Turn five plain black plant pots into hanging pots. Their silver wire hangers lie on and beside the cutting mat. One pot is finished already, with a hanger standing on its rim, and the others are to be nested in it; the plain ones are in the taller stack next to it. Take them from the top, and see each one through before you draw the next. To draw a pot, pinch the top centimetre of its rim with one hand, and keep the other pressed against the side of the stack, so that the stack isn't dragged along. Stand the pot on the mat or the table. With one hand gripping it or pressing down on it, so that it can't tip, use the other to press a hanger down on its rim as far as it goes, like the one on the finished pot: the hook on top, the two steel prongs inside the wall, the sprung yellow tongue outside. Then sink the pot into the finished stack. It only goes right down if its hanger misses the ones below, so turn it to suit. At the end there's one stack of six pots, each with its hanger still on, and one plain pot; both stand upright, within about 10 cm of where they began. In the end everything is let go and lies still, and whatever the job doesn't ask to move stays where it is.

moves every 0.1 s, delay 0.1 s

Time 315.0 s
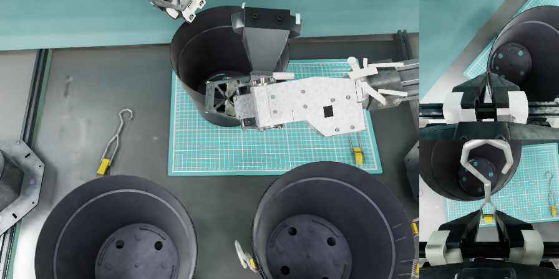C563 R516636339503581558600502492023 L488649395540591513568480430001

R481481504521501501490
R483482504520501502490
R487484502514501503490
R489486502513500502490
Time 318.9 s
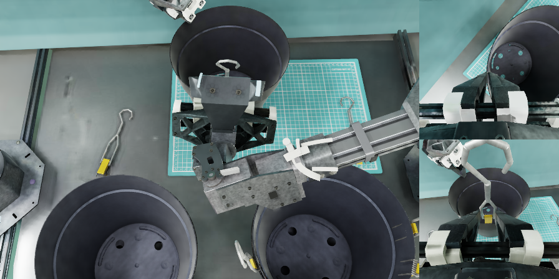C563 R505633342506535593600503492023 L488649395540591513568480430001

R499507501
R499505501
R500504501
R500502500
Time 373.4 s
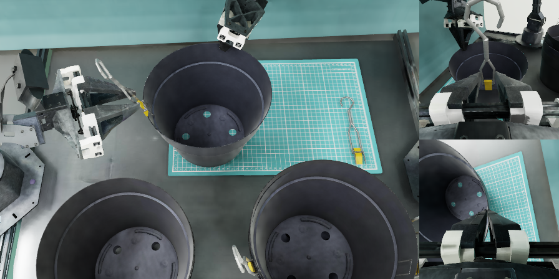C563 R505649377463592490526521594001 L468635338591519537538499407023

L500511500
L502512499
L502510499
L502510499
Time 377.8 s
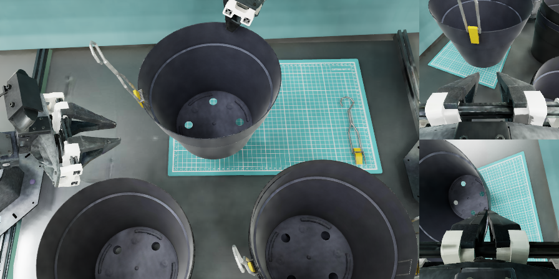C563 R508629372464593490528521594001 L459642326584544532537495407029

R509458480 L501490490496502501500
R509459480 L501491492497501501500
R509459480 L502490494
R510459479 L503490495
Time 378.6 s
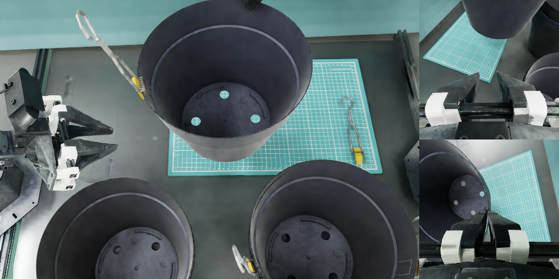C563 R514604359463593490528521594001 L458642323582550529537492407029

R507477485501497501500 L503493498
R506479487501497501500 L502494498
R505483489 L501497499
R505486491
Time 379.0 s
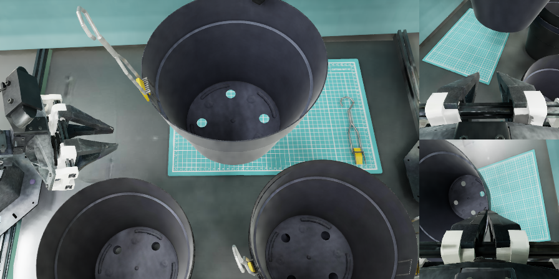C563 R516598355464593490526521594001 L459640323583548528536492407029

R503490493
R502491493500498501500
R503491493
R503490492500497501500
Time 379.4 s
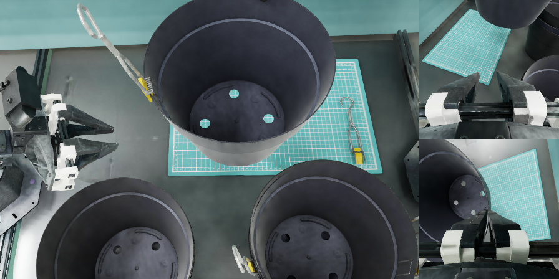C563 R517595354464593489525521594001 L459640323583548528536492407029

R503490492
R502491493
R501494494
R500496495
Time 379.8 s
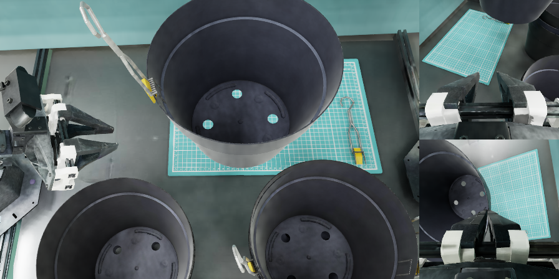C563 R518593352464592489524521595001 L459640323583548528536492407029

R500498497
R500498497
R500498497
R500498497
R501498498
R500498499
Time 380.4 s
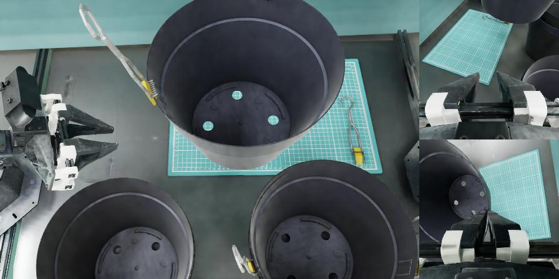C563 R518592351464592488523521595001 L459640323583548528536492407029

hold
hold
hold
hold
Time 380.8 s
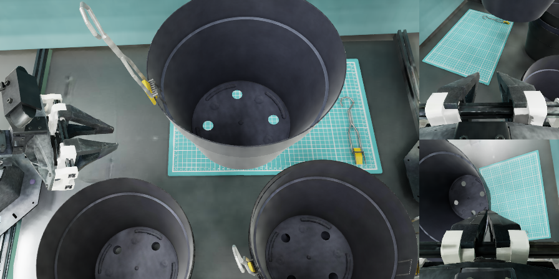C563 R518592351463592488523521595001 L459640323583548528536492407029

R502499495500498499500 L499501497498500503500
R504496490500497500500 L499500495496500505500
R507494480500494500500 L497500491494501509500
R512490472500492500500 L496501488491501512500
R516493464499490499500 L496501486489502514500
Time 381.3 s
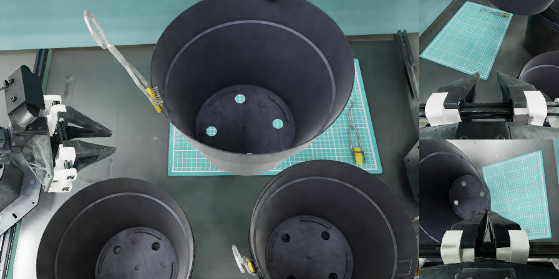C563 R520590347463592487519521596001 L458640320580555525535491407029

R517496462499490499500 L496501485489501515500
R517500461499489499500 L496500486489500515500
R517502462499489499500 L495501485489501515500
R515506465499489498500 L495501487490500514500
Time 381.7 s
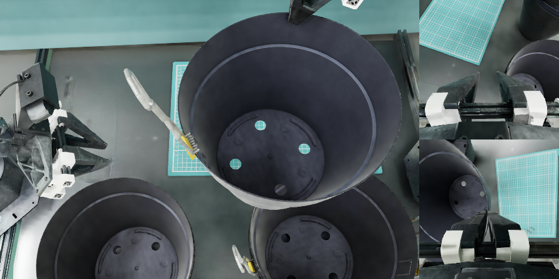C563 R525587333465592482508522597001 L456640315569571515534487407029

R514508467499489498500 L496500488490500513500
R513510468499488498500 L497501488491500512500
R513511467499488499500 L497501488491500512500
R512514467499486499500 L497501489492501511500
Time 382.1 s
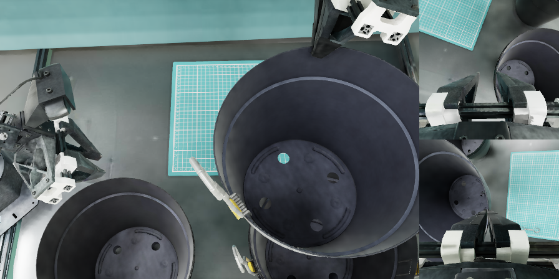C563 R531588321468592477495523597001 L455640310557582506535483408029

R512516468499484498500 L497501489492501511500
R509522476499487498500 L498501492494500509500
R506527483499489498500 L498501494495500507500
R502534492500494498500 L499500497497500504500
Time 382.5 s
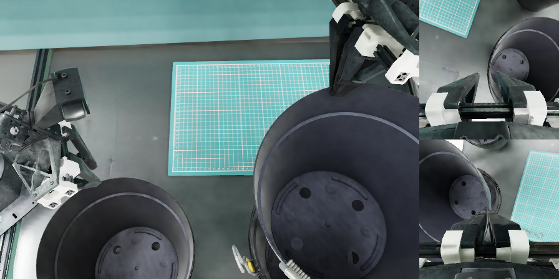C563 R535592311472591471478524595001 L454640307546589499536480409029

R500539496501497498500
R499541499
R499543500
R499541501501500499500
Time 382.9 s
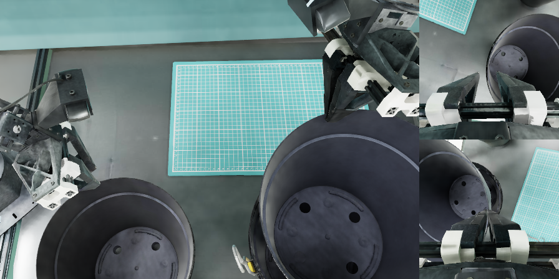C563 R536603309473592470475523594001 L453640306544590497536480409029

R499541501
R499540501502500499500
R500541500
R500538500
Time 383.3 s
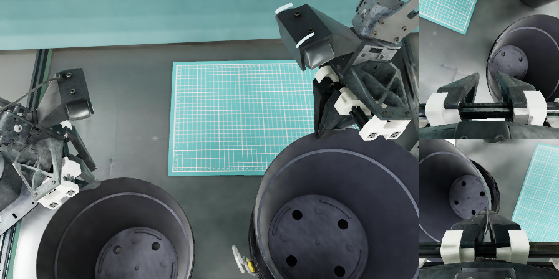C563 R535615310472592471475522594001 L453640306544590497536479409029

R500535500
R500531501
R501529501
R501526500
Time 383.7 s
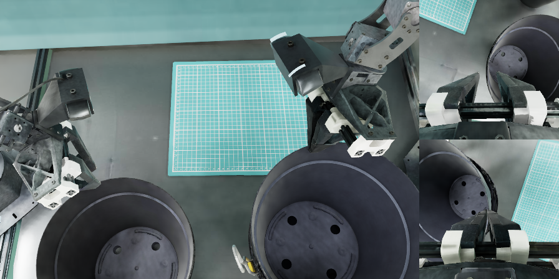C563 R535625310472592472475521595001 L453640306544590497536479409029

R501523500
R501518500
R501516500
R501516501
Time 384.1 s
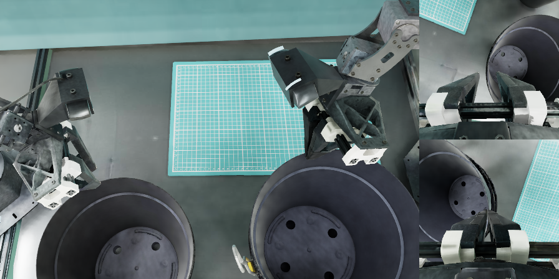C563 R535629310472592472475521594001 L454640306544590497536479409029

R501515501
R501516501
R501517501
R501516501
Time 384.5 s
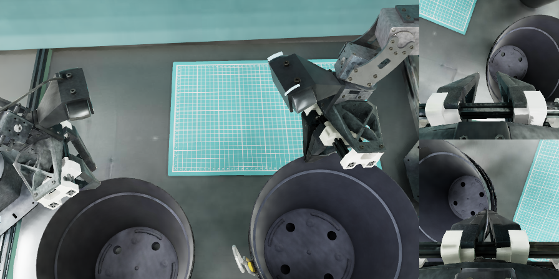C563 R535632309472592472475521594001 L454640306544590497536479409029

R502515501500499497500
R502514501500499497500
R502513501500499497500
R501512501500499497500
